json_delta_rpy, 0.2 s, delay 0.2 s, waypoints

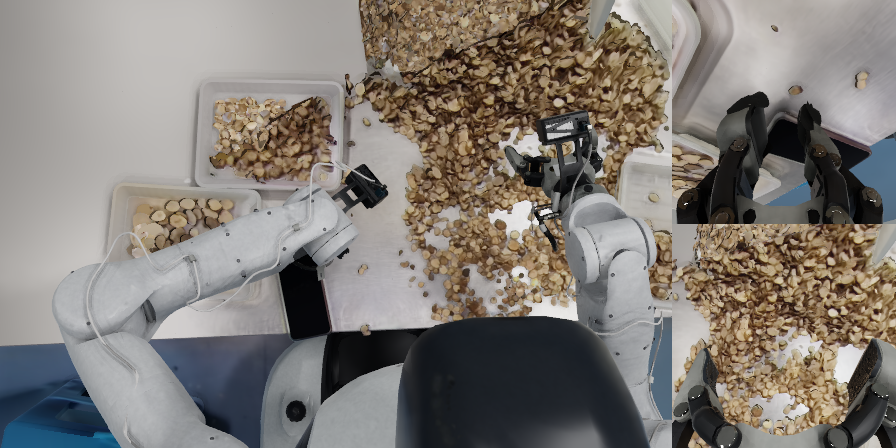R 459 -240 193, 80 12 -59, 18 -98 4, 120. L 335 111 53, 5 -6 -100, -79 -61 0, 24. Camera 195 105 1275, 13 -1 -99, -4 -100 0

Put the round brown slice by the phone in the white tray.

{"left": {"position": {"x": -14.2, "y": -3.4, "z": -6.0}, "rotation": {"roll": -0.1, "pitch": 0.3, "yaw": -0.5}}}
